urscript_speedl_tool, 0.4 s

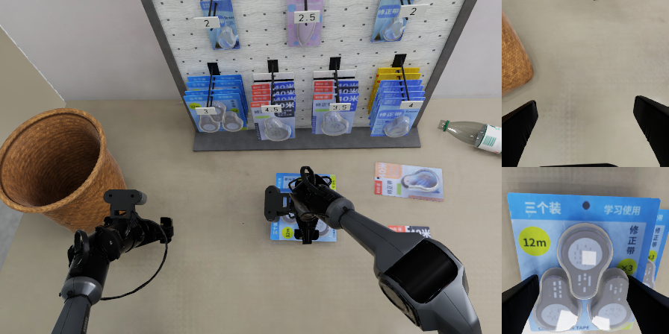R 39 882 351, -1 98 20, 7 -20 98, 90. L -322 783 304, 3 84 55, 100 0 -6, 99. Camera 927, -9 87 48, 99 11 0

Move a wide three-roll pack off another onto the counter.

speedl(in_tool([0.112, -0.156, -0.041, 0.18, -0.07, 0.74]), a=5) # right
rq_move(131) # right
speedl(in_tool([0.000, 0.000, 0.000, 0.00, 0.00, 0.00]), a=5) # left
rq_move(0) # left
